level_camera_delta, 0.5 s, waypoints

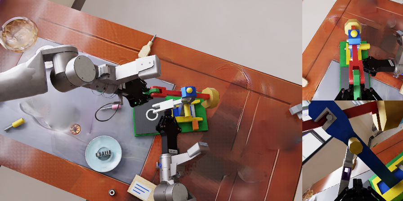R 54 1017 294, -2 0 100, 73 68 2, 0. L -7 868 299, 63 77 5, 8 0 -100, 12. Camera 1093, 0 95 31, 100 0 0

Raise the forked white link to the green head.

R491468508500502500500 L501500499500500500488
